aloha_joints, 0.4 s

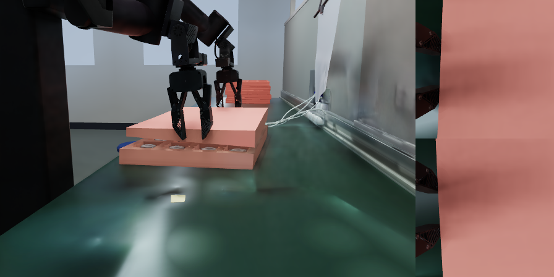R joints 0 -4 65 -94 77 72 70, 192 25 83, 8 3 -100, 99 -14 8, 47. L joints 7 67 -22 -69 -25 -17 -45, 260 553 86, 6 -3 -100, -99 11 -7, 47. Camera 314 -853 239, -10 98 -18, 100 10 0
[0.126, 1.162, -0.381, -1.211, -0.433, -0.297, -0.783, 0.46, 0.001, -0.064, 1.143, -1.644, 1.340, 1.260, 1.215, 0.45]

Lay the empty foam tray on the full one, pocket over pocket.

[0.097, 1.132, -0.396, -1.187, -0.440, -0.335, -0.788, 0.45, 0.006, -0.054, 1.137, -1.642, 1.313, 1.241, 1.190, 0.45]
